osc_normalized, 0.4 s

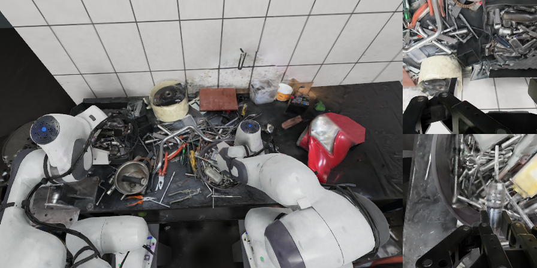R 314 -213 133, -1 -3 -100, 96 27 -2, 20. L 354 334 406, 49 -1 -87, 4 100 1, 88. Camera -94 -25 1127, 51 -1 -86, -4 -100 -2

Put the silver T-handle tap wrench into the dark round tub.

[-0.022, 0.105, -0.002, 0.007, -0.002, 0.070, 1.00, 0.000, 0.000, 0.000, 0.000, 0.000, 0.000, -1.00]
